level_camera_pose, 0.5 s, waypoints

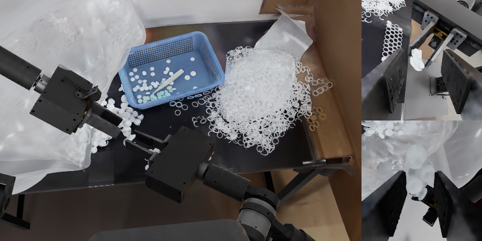R -101 710 291, -88 12 46, -48 -32 -82, 24. L -143 673 312, 78 55 -29, 8 -55 -83, 33. Camera 868, 0 90 43, 100 0 0
R475678323412512546452468418024 L464668328578555471508445417033

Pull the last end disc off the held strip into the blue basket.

R475678323412513546452467418000 L467671327578555469507444418014
